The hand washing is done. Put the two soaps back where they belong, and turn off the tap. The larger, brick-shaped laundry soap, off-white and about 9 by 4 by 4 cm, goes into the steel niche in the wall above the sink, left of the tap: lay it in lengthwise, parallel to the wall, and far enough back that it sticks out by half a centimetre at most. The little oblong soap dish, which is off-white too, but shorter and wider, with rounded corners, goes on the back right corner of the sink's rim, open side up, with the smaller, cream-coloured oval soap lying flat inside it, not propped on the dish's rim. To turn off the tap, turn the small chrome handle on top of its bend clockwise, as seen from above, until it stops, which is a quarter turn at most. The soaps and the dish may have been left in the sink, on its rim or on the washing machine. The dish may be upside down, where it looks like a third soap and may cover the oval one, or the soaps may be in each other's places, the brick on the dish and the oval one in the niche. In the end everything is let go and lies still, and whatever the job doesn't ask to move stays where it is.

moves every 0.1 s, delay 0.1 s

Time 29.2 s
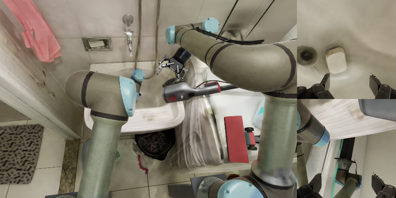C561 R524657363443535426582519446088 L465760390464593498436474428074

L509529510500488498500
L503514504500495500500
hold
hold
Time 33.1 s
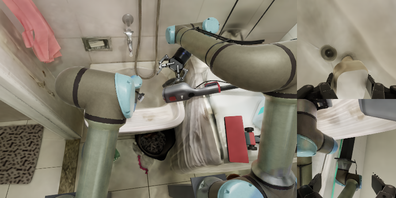C561 R524657363443535426582519446088 L476741382485595528448516416059

L532439479524503488490
L532439479524503489490
L532439478524502488490
L532439478524502488490
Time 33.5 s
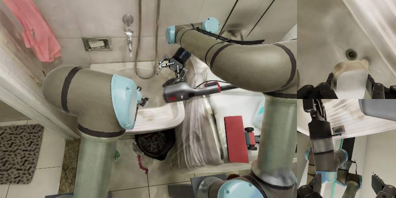C561 R524657363443535426582519446088 L487719374499583555449547428059

L532439477524502488490
L532439477524502488490
L532438477524502488490
L531439478524503488490
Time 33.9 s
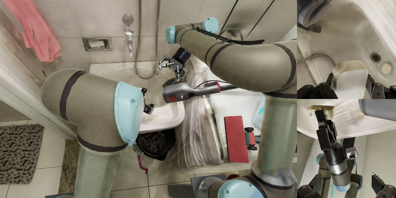C561 R524657363443535426582519446088 L499697366512562577457574448059

L531438477524503489490
L531439477524503489490
L531441476523502489490
L526450480520502490490
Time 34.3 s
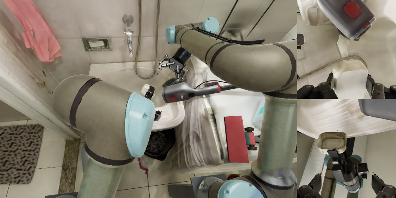C561 R524657363443535426582519446088 L510674358522533592468591475059

L522457483517501491490
L512477491510501495490
L506491495504500498490
L500502500
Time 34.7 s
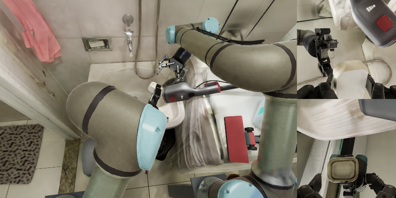C561 R524657363443535426582519446088 L515663354525517595475596489059

L500502500
hold
hold
R491503491502500500500
R481507483504501500500
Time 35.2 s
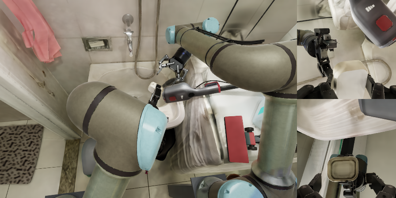C561 R523657362443536426582519446088 L515663354525518595474596489059

R476509477505501500500
R478509479504501501500
R482509482
R484509483
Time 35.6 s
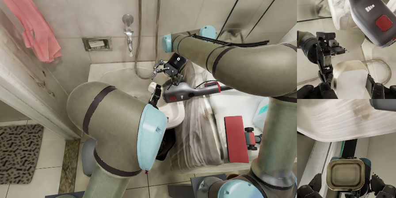C561 R515661354442539429581523446088 L515663354525518595474596489059

R489507488
R493504491
R497502496500500500460
R498501498500500500460
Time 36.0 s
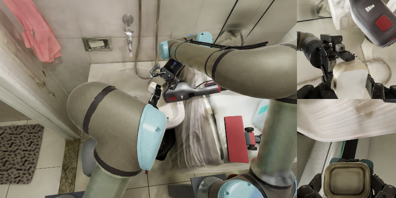C561 R512662351442539429581523446088 L515663354525518595474596489059

R499500500500500500460
R500500500500500500460
R500500500500500500460
R500500500500500500460
